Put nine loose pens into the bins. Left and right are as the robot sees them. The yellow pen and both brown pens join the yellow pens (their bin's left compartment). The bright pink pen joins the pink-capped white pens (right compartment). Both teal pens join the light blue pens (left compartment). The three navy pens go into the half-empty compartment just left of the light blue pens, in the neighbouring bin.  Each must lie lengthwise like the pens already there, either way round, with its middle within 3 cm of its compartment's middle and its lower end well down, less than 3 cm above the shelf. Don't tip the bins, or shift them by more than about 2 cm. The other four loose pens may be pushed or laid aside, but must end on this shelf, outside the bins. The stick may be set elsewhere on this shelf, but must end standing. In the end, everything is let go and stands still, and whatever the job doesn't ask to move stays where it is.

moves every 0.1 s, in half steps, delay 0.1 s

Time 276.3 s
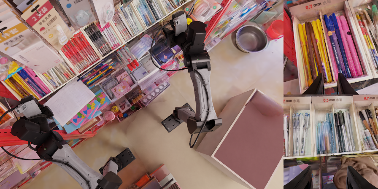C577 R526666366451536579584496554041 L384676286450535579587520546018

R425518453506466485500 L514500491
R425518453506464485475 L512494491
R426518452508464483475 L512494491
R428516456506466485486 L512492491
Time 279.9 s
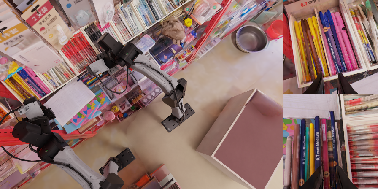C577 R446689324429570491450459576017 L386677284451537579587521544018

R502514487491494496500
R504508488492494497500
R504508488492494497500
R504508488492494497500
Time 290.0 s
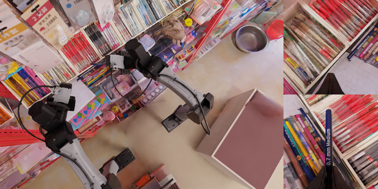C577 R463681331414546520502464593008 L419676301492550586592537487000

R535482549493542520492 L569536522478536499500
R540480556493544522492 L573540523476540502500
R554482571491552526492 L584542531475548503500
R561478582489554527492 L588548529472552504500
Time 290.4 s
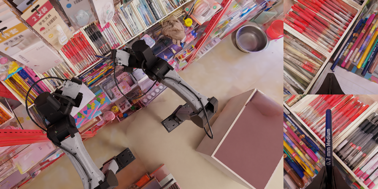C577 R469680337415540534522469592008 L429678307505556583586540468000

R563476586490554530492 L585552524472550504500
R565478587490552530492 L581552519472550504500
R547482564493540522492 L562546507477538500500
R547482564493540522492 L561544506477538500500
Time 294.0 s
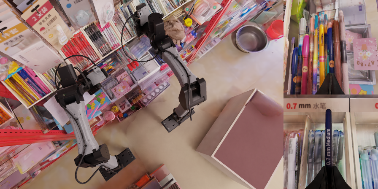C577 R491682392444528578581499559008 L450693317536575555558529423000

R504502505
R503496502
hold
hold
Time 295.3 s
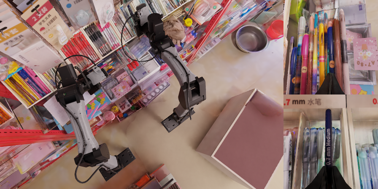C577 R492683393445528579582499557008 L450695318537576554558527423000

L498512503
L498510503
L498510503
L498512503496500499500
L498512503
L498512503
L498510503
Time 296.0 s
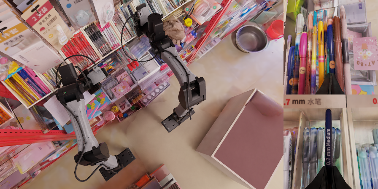C577 R492683393445528579582499557008 L450696319537576553558526423000

L498508503
L499506502
L499506502
L500506500
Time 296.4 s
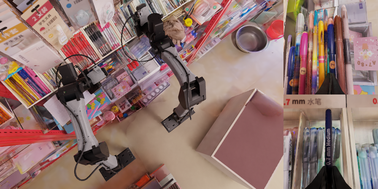C577 R492683393445528579582499557008 L450697319537576553558526423000

L500506497
L500506497
L500506497
L500506497
L500506497
L500506497
L501506498
L501506498
L500500500500500500500
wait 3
R500498500500500500514 L502500501500500500517
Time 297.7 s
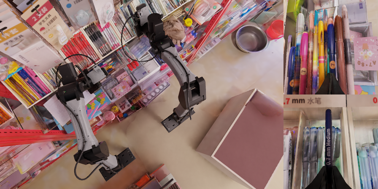C577 R492683393445528579582499557008 L450697319537576553558526423000

R500498500500500500510 L502500501500500500517
R500498500500500500507 L500502500500500500513
hold
L499492502
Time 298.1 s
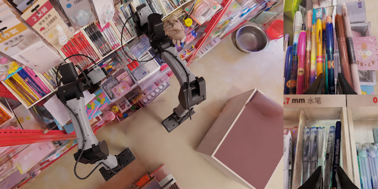C577 R492683393445528579582499557017 L450698319538577552558524422017

L500494500
L499494502
L501480496506500502500
L503468490509500504500
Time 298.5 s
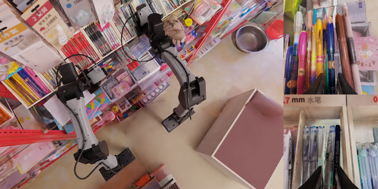C577 R492683393445529579582500557017 L450698319538576552558525422017

L505454486512500504500
L506442482515500506500
R504474488500498500500 L509432479518500506500
R509452474 L510426477521500506500
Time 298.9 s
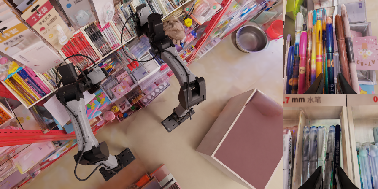C577 R492683393445529578582500557017 L450695318536576554558527423017

R514448445502490497500 L516442469515500504500
R516448419506482495500 L521460463509500502500
R517464405506476492500 L523476463
R511496426502480491500 L521480473506500499500
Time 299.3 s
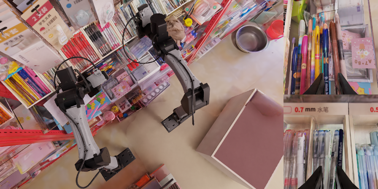C577 R494674383441527576579498561017 L452691313536575556557530424017

R507518438498480489500 L514484488506500499500
R504530448497482488500 L508484503506500499500
R507528448497484488500 L504488508504500498500
R508514453500486490500 L503492510
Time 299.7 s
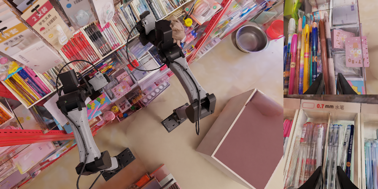C577 R496675374437530571574495567017 L453692311536576555557529423017

R506508459502486491500 L503494512
R505510466500488493500 L503496512501500498500
R504516478499492494500 L503496512
R503518482499492494500 L503496512
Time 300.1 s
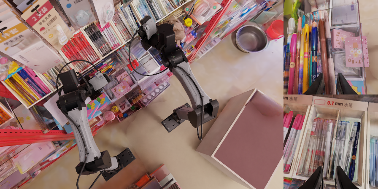C577 R497674368434531569571493570017 L453693311536576554557527422017

R503516482499492494500 L503492510
R503512480499492494500 L503490510504500498500
R504510478499492494500 L502492511
R504510478501492496500 L503494512
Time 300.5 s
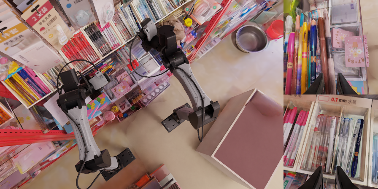C577 R497675366433532567569492572017 L453694312537577553557527422017

R502512484498494496500 L502494511
R503514490498496496500 L503490510
R501512496 L503490510
R501510496 L503490510
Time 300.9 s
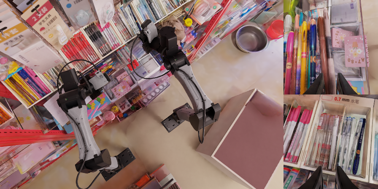C577 R497675364433532567568492573017 L453695312537577553557526422017

R501510496 L503490510
R501510496 L504490508
R500508497 L504492508
R501506498 L504492505
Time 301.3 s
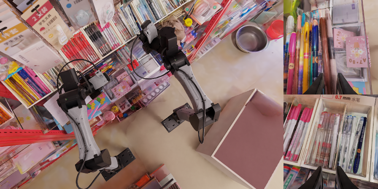C577 R497676364432533566567492573017 L452694313536576554557527423017

L503494502
L503494502
L503494502
L502494501
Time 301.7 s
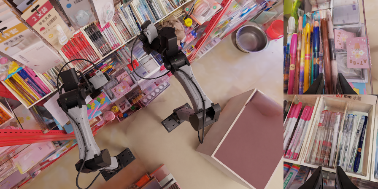C577 R497676364432533566567491574017 L453694313537576554557527423017

L502496501
hold
hold
hold
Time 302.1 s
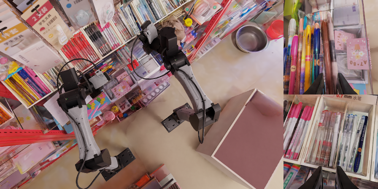C577 R497676364432533566567491574017 L453694313537575554557527423017

L497498500497492500484
L496498502497484500484
L496498502499486502495
L492500501500488503500
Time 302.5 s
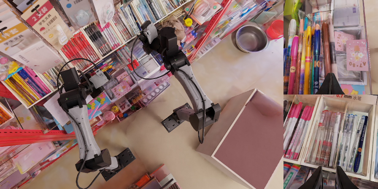C577 R497676364432533566567491574017 L454693314537575555560526424000

L490502497499492504500
L490502493499494504500
L492502491498494506500
L492502491498494506500
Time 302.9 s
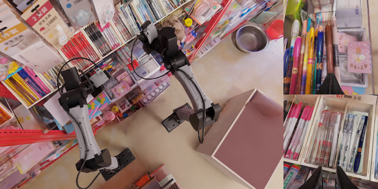C577 R497676364432533566567491574017 L453694315536575556562526426000

L492500491499496504500
L496496492
L498494496
L500496497
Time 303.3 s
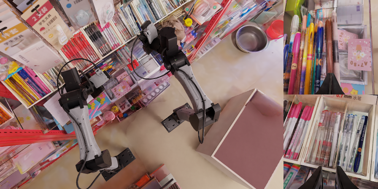C577 R497676364432533566567491574017 L453694314533576556562527427000

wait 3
L498506503
L498512506498500499500
L498514506497500498500
L498516506
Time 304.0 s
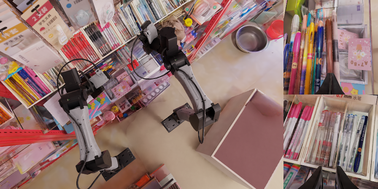C577 R497676364432533566567491574017 L453694314533576556563527427000

L497518508494500498500
L498520509494502498500
L498520509494502498500
L497522510494500498500
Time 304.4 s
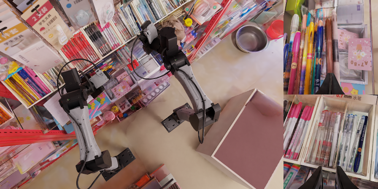C577 R497676364432533566567491574017 L452694314533576556563526427000

L497524510492500497500
L497524510492500497500
L497524510492500497500
L496522509494500498500
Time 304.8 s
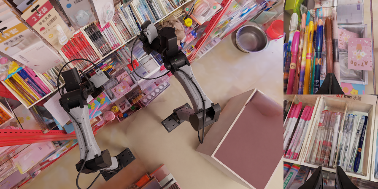C577 R497676364432533566567491574017 L452695314533576555563526426000

L497518508
L497518508
L497518508
L497518508
L498516506
L499510504
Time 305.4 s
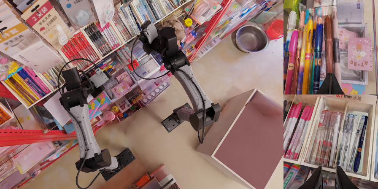C577 R497676364432533566567491574017 L452696315534577555563525426000

L500510503
L500500500500500500500
L500500500
hold
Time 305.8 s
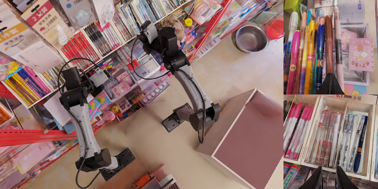C577 R497676364432533566567491574017 L452696315534576555563525426000

hold
L501500498500500500514
L500500497500500500511
L500500497500500500509
hold
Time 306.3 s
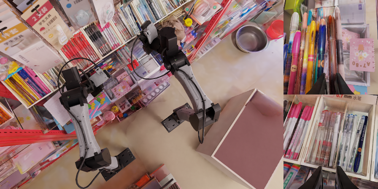C577 R497676364432533566567491574017 L452696316534576555563525426012

L502500497
L502500497
L503486492502500501500
L504472488506500502500
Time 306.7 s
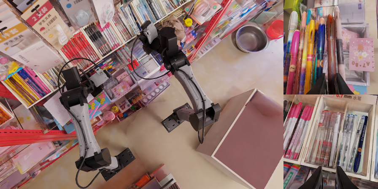C577 R497676364432533566567491574017 L452697316534577554563525426012

L505458484510500503500
L506446482515500504500
L507434478518500506500
L508430476519500505500
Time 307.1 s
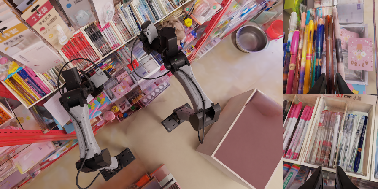C577 R497676364432533566567491574017 L452694314533576556562527427012

L505450481504500495505
L501470488488502486505
L501490498485502486500
L502512501485502486500
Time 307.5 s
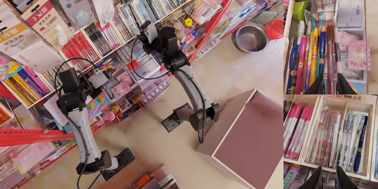C577 R497676364432533566567491574017 L452688314534575556563526427016

L505524494486502489500
L506512499494502491500
L505506504498502493500
L502504507500502493500
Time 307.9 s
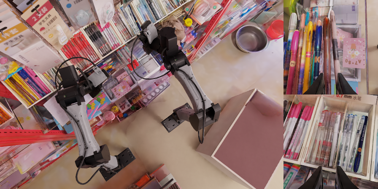C577 R497676364432533566567491574017 L452693313536578550564519425016

L501508508498502493500
L501508508498502493500
L502502507499502494500
L502492504504502495500
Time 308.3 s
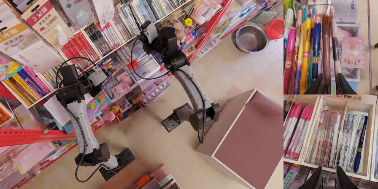C577 R497676364432533566567491574017 L452696314537580547564515424016

L503484502505502496500
L503484502506502495500
L503484502508502496500
L503484502507502498500
L503484502507502498500
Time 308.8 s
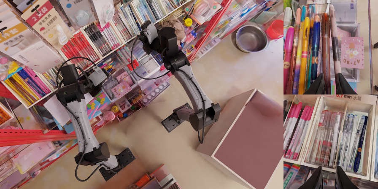C577 R497676364432533566567491574017 L452696314538579547564514424016

L503486502506502499500
L500486503
L499488502
L499490502
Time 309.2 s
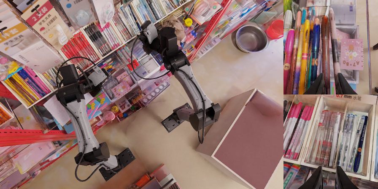C577 R497676364432533566567491574017 L453695314539578548564515424016

L500496500
L500496500
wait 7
L498504503498500499500
L495510506
L497512508
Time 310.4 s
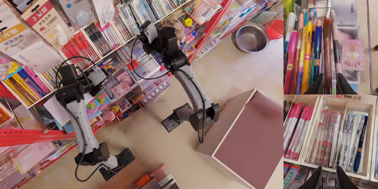C577 R497676364432533566567491574017 L453694314539578549563516424016

L497522508494498498500
L496528509492498497500
L496530509491498496500
L496536509490498497500
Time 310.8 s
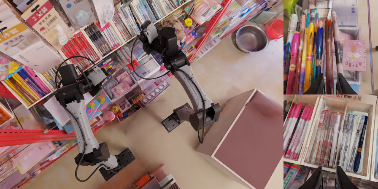C577 R497676364432533566567491574017 L452694315539577550563517424016

L494540511488498496500
L494540511488498496500
L494540511488498496500
L496536509490498497500
L497532508491498496500
L498528506492500497500
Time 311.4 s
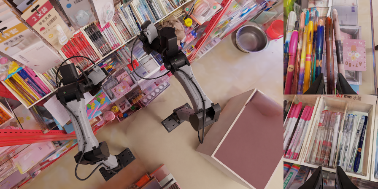C577 R497676364432533566567491574017 L452696316540578548563515424016

L498520503494500498500
L500512500
L500506497
L500504497
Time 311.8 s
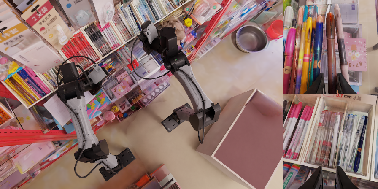C577 R497676364432533566567491574017 L452698316540579547563513424016

L500504497
L500504497
L500504497
L500504497
L500504497
L500504497
L501504498
L501504498
L501504498
L501504498
L501504498
L500504497
L500504497
L501504498
L501504498
hold
L501504498497500500484
L501504498497500500484
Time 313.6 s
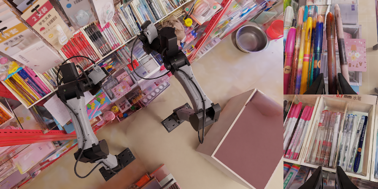C577 R497676364432533566567491574017 L452698316541579546564512424009

L497502500499500502492
L497502500499500502492
L499502502499498502492
L500494497502498501492
L499484494503498502492
L500470490508498503492
L504458485511498506492
L507440478515500506492
L507424470520498507492
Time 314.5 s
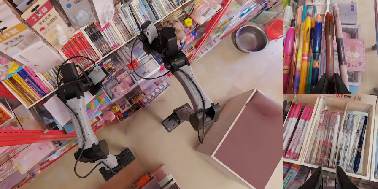C577 R497676364432533566567491574017 L452698315540579546564512424009

L507426475520500507492
L508432483521500506492
L506446492519500505492
L505452496518500503492
